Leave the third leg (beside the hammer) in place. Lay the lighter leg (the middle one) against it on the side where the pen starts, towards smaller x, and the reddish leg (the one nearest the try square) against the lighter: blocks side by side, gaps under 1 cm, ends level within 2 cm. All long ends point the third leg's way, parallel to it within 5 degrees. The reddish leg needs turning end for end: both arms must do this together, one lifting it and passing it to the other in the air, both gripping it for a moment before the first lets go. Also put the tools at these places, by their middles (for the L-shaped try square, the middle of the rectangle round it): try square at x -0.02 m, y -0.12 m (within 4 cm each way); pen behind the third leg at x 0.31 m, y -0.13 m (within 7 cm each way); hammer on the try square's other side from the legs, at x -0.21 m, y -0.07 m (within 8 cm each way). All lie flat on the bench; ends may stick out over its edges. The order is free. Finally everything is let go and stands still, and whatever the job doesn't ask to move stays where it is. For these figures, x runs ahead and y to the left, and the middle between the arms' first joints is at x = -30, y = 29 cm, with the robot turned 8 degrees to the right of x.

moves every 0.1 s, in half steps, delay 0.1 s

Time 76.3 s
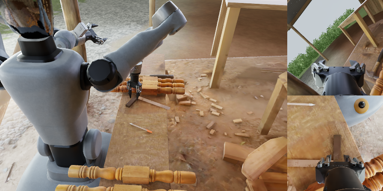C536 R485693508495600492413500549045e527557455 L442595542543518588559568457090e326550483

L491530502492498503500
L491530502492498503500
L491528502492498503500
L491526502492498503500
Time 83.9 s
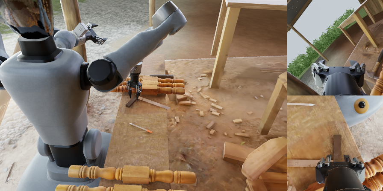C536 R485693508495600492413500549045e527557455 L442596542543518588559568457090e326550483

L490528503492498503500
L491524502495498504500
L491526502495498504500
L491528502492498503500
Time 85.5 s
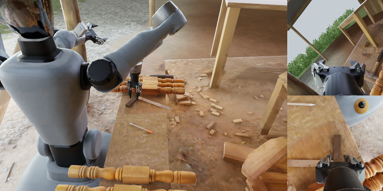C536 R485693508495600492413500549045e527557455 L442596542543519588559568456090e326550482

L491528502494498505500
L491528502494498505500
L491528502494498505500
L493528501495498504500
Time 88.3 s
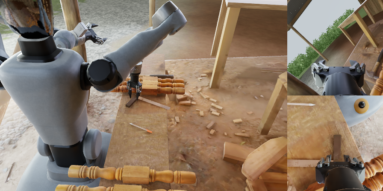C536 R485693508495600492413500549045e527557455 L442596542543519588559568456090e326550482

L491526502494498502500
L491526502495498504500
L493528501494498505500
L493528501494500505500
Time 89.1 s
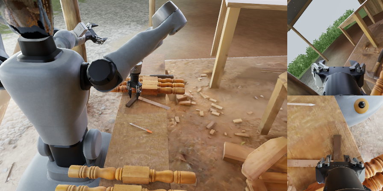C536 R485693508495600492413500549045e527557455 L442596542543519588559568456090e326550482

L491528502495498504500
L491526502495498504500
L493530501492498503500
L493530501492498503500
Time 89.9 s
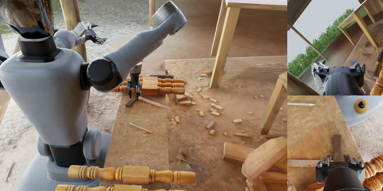C536 R485693508495600492413500549045e527557455 L442596542543519588559568457090e326550482

L491530502492498503500
L491530502492498503500
L491528502494498502500
L491526502494498502500
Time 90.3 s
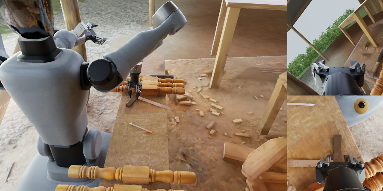C536 R485693508495600492413500549045e527557455 L441596542543519588560568457090e326550482

L493528501494500505500
L493528501494500505500
L491526502494498505500
L491528502494498505500
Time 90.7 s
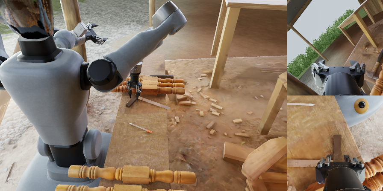C536 R485693508495600492413500549045e527557455 L442596542543519588559568456090e326550482

L491526502495498504500
L492526503495498504500
L491528502492498503500
L491528502492498503500
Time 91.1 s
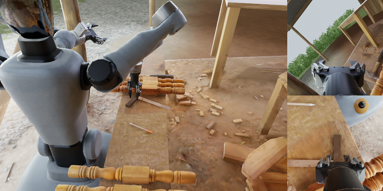C536 R485693508495600492413500549045e527557455 L442596542543519588559568456090e326550483

L492526503495498504500
L492526503495498504500
L491528502492498503500
L491528502492498503500
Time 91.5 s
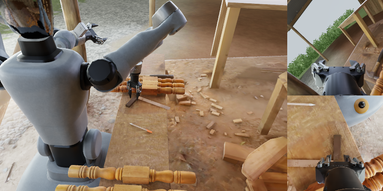C536 R485693508495600492413500549045e527557455 L442596542543519588559568457090e326550483

L492526503495498504500
L492526503495498504500
L491528502492498503500
L490528503492498503500
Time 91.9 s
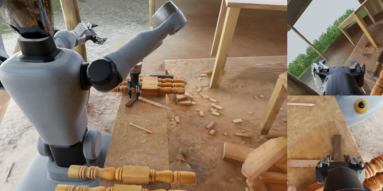C536 R485693508495600492413500549045e527557455 L442596542543519588559568457090e326550483

L492526503495500504500
R499470498 L490532503494498505500
R500440497 L485542504491496505500
R500452503 L487538503491498505500
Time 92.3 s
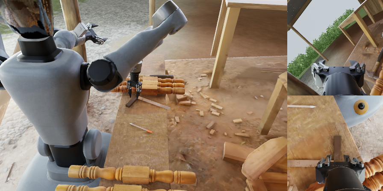C536 R485687508495600491413500550045e528555452 L441597542543519588559568456090e326550483

R505462481498516501500 L487542503491498505500
R510458451492530503500 L484542502489498506500
R513464446492534503500 L484546502491498507500
R512478444494536502500 L484544502491496507500
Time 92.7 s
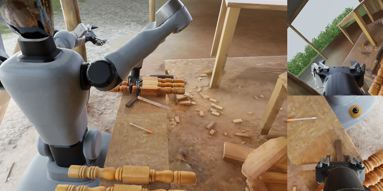C536 R487680501492599489423501564045e532553442 L440599543542522588558567455090e325550483

R513484439491536502494e538518432 L486544501489496506500
R513484436490536503494e539526428 L487542500491498505500
R511486443492536503494 L487538500494498505500
R511488443494536502500 L490534500494498505500
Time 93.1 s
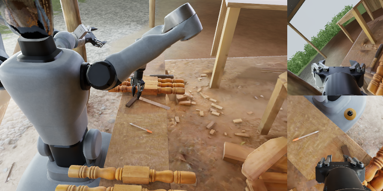C536 R492678488487598485444505582040e538556428 L439602543541524588558567454090e325551483

R511488443494536502500 L492530499492498503500
R509490444494536502500 L490528500492498503500
R510492448496536501500 L491526502494498505500
R510492448496536498500 L491526502494498505500
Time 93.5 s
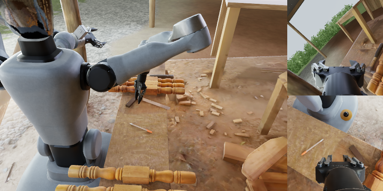C536 R495676475483597485468509594038e542559413 L439602543541525588558567454090e325551483

R509494450496536498500e498500430 L493526501494498502500
R509496454498536497500e489480438 L493526501494500502500
R511498456498536497500 L493526501494500505500
R515500452496536495500 L490528500494498505500
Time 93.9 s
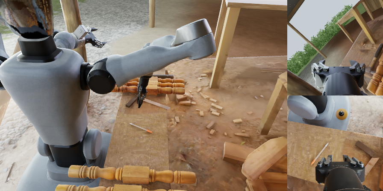C536 R497676465480597487494512599038e541557401 L440602543541524588558567454090e325551483

R517502451498536494500 L490528500495498504500
R516500446498536494500 L490528500494498502500
R516500446496538495500 L490530500492498503500
R515500452496536495500 L490530500492498503500
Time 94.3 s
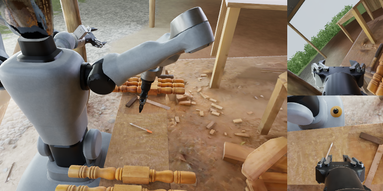C536 R500676454480598491521513597038e535548392 L440602543541524588558567454090e325551483

R511500468498522497500 L490528500494498505500
R507500474498518497500 L491526502494498505500
R507502474498520497500 L491526502494498505500
R507500474498518497500 L493526501494498502500
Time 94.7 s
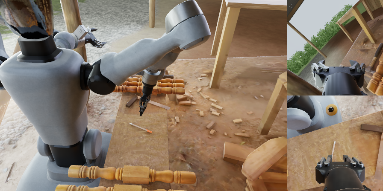C536 R502676448481598492537514592038e530543387 L439602543541525588558567454090e325551483

R505500478499514498500 L493526501494498502500
R506500485499510498500e482478497 L493526501494500505500
R503500488499508498500e483478501 L492526499494500505500
R504500486499508498500 L488524502495498504500
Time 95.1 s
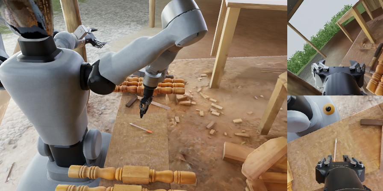C536 R503676444481598494545514588038e526540385 L440602543541525588558567454090e325551483

R503500485499508498500 L491526502495498504500
R504500486499510498500 L490528500492498503500
R504500486499510498500 L490528500492498503500
R503500490 L491528502494498502500
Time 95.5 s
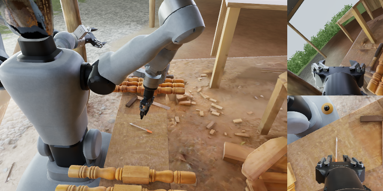C536 R504676442481598494550515585038e524537384 L439602543541525588558567454090e325551483

R501500494e491488505 L493526501495498504500
Re493488508 L492528499494498505500
L490528500494498505500
L491526502495498504500
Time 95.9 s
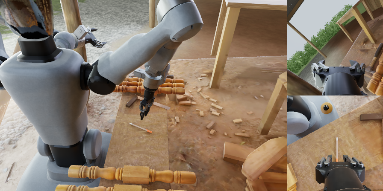C536 R504676441482598494551515585038e523536385 L439602543541525588558567454090e326551483

L491526502495498504500
L492528499492498503500
L490528500492498503500
L493526501495500504500
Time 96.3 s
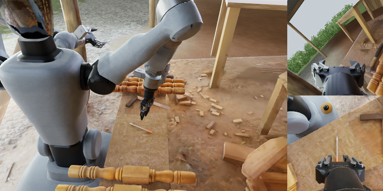C536 R504676441482598494551515585038e523536385 L439602543541525588558567454090e326551483

L493526501495500504500
L488530502492498503500
L490530500492498503500
L490528500492498503500
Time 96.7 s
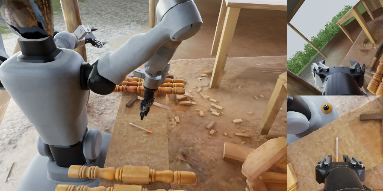C536 R504676441482598494551515585038e523536385 L439602543541524588558568454090e325551483

L492528499492498503500
L493528501492498503500
L493526501495498504500
L491526502495498504500
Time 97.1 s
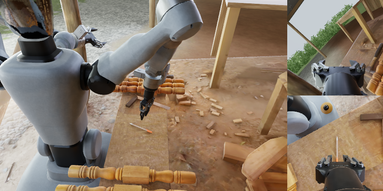C536 R504676441482598494551515585038e523536385 L440602543541524588558567454090e325551483

L491528502494500505500
L490528500492500503500
L488526502494498502500
L490526500495498504500
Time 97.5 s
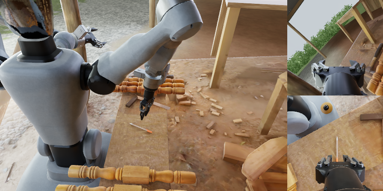C536 R504676441482598494551515585038e523536385 L439602543541524588558567454090e325551483

L492528499494498505500
L492530499494498505500
L491528502494498505500
L491526502494498505500
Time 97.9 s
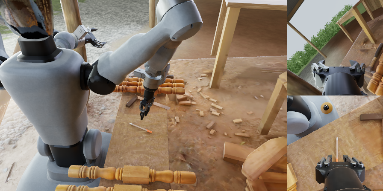C536 R504676441482598494551515585038e523536385 L439602543541524588558567454090e325551483

L491526502494498502500
L493526501494498502500
L492526499494498505500
L492528499494498505500
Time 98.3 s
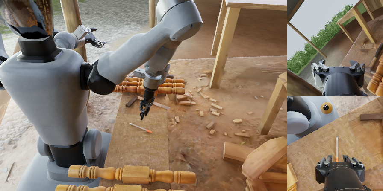C536 R504676441482598494551515585038e523536385 L439602543541525588558567454090e325551483

L493526501495500504500
L493526501494500502500
L490530500492498503500
L490530500492498503500
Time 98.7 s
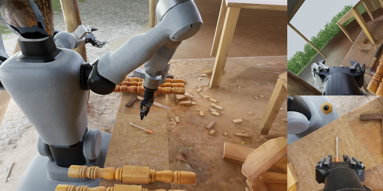C536 R504676441482598494551515585038e523536385 L440602543541524588558567454090e325551483

L490528500494498505500
L490528500494498505500
R494526499 L490528500494498505500
R488550502 L493526501495498504500
R485538494 L493526501495498504500
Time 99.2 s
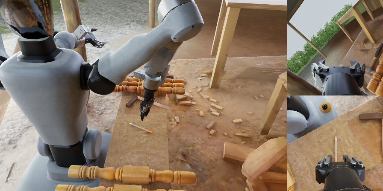C536 R503681442483598495551513585038e526538387 L439602543541524588558568454090e325551483

R488534492 L493526501492500503500
R493538495e522516534 L490528500492498503500
R489538493e521514537 L488524502495498504500
R492530493 L493526501495498504500
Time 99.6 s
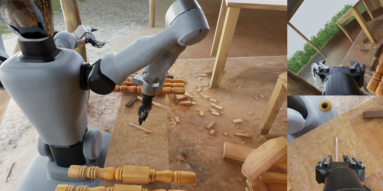C536 R501687441482598495551514585038e531543392 L439602543541524588558567454090e325551483

R495524497 L493528501492498503500
R496520498 L492528499492498503500
R498518497 L491526502495500504500
R498516497e505500522 L491526502495498504500
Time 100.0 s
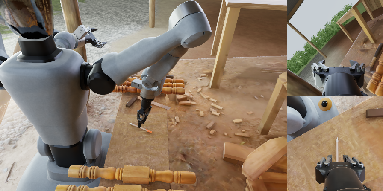C536 R500691441482598494551514585038e534545396 L440602543541524588558568454090e326551483

R499514496e502498524 L488530502492498503500
R500512497 L492528499492498503500
R502512499 L490526500494498502500
R500510500 L493526501495498504500
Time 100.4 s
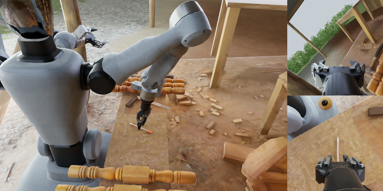C536 R500694440482598494551515585038e535546399 L439602543541524588558567454090e325551483

R500506500500498500462 L493528501494498505500
R500504500500500500462e499496508 L492530499492500503500
R499502498501500502474e496494508 L490528500492500503500
R503500498500500500494 L488526502494498505500
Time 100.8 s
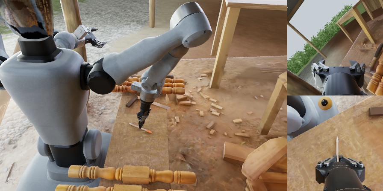C536 R499694441481598495550514585007e535547400 L440602543541524588558567454090e325551483

R505502496499500498493 L490528500494498505500
R503502498499500498493 L493528501495498504500
L493528501495498504500
L492528499492498503500
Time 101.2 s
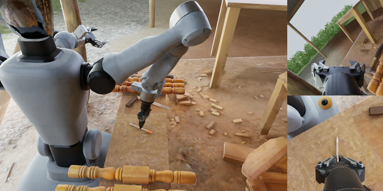C536 R500694440482598494551514585007e535546400 L440602543541524588558568454090e325551483

L490528500492498503500
L491526502495498504500
L491526502495498504500
L490528500492498503500
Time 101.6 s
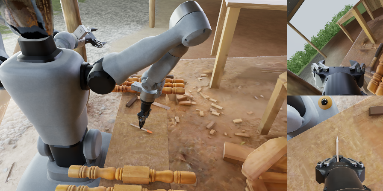C536 R500694440482598494551514585007e535546400 L440602543541524588558568455090e325551483

L490528500492498503500
L491526502495500504500
L491526502495500504500
L490530500492498503500
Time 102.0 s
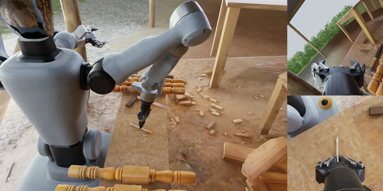C536 R500694440482598494551514585007e535546400 L440602543541524588558568454090e325551483

L492530499492498503500
L492528499492498503500
L492526499494498505500
L493526501495498504500
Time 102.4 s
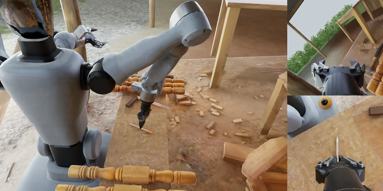C536 R500694440482598494551514585007e535546400 L439602543541525588558567454090e325551483

L493526501495498504500
L493526501492498503500
L490528500492498503500
L491526502495500504500
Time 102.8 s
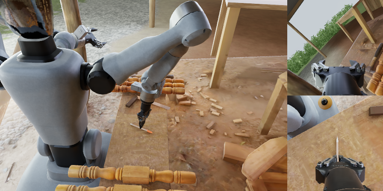C536 R500694440482598494551514585007e535546400 L440602543541525588558567454090e326551483

L491526502495500504500
L490528500492498503500
L490528500492498503500
L490526500494498505500
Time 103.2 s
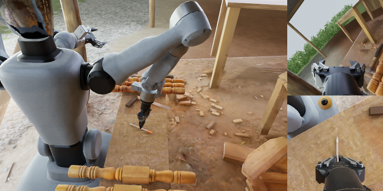C536 R500694440482598494551514585007e535546400 L440602543541525588558567454090e325551483

L490526500495498504500
L493526501495498504500
L493528501492498503500
L492530499492498503500
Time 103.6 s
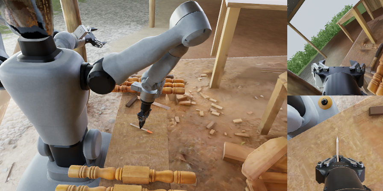C536 R500694440482598494551514585007e535546400 L440602543541524588558567454090e326551483

L491526502495498504500
L491526502495498504500
L490528500492500503500
L490528500492500503500
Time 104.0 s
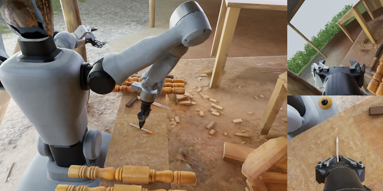C536 R500694440482598494551514585007e534545400 L440602543541524588558567454090e326551483

R502472509 L490528500494498505500
R505444516 L492528499494498505500
R516446543504500499493 L490528500495498504500
R521460562 L491526502495498504500
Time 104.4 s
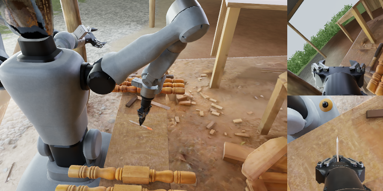C536 R500687443481598494551515585007e532542399 L439602543541524588558568454090e325551483

R522470567506500501493e496492514 L492530499492498503500
R522478572e502498524 L492530499492498503500
R525484567503502500493 L493526501494498505500
R522486569 L491526502495498504500
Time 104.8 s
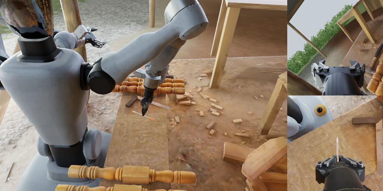C536 R505682457480598496551514585007e532542401 L440602543541525588558567454090e325551483

R522488569 L491526502495498504500
R520488573504502502493e510510538 L491528502492498503500
R521488571e504502540 L490528500492498503500
R524488565 L491526502495498504500
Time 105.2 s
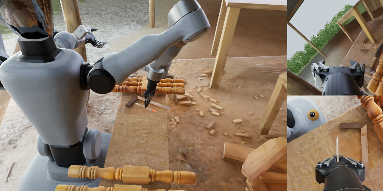C536 R508680470479598498552513585007e535546407 L440602543541525588558567454090e326551483

R521488571503500500493 L491526502495498504500
R518490570 L490528500492500503500
R518490570503500500493e499502547 L490528500492500503500
R517490573504500499493e494498553 L488528502494498505500
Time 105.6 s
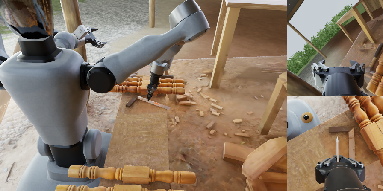C536 R512678484478598500552512585007e537548415 L439602543541524588558567454090e325551483

R518492570 L492528499494498505500
R515492570504498499493 L492528499495498504500
R513492574 L491526502495498504500
R512492572504498499493 L493530501492498503500
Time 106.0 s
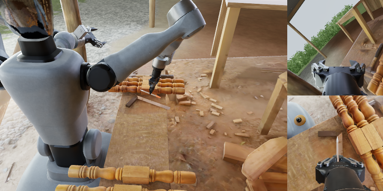C536 R515676498479598502551509585007e536549424 L439602543541524588558568455090e325551483

R511494575506498498493 L490530500492498503500
R509496575506498498493 L491528502494498505500
R507496573505496496493 L493526501494498505500
R505496573505496496493 L493528501495498504500
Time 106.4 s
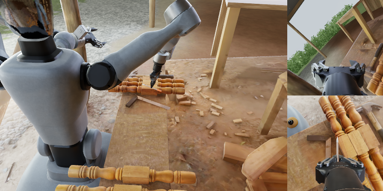C536 R517676513480598506550505587007e534550435 L439603543541525588558567454090e325551483

R503496574506496495493 L491524502494500502500
R503498574506494495493 L490528500492500503500
R501500576508494497493 L488528502494498505500
R501500576506494495493 L490528500494498505500
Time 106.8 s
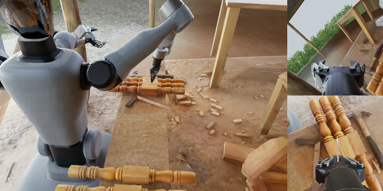C536 R517675528483598510547499588007e530551445 L440602543541524588558567454090e325551483

R500500574506494495493 L490528500494498505500
R497500577508494494493e483518547 L490528500495498504500
R497502574508494494493e484522544 L490528500495498504500
R493502575508494497493 L492530499492498503500
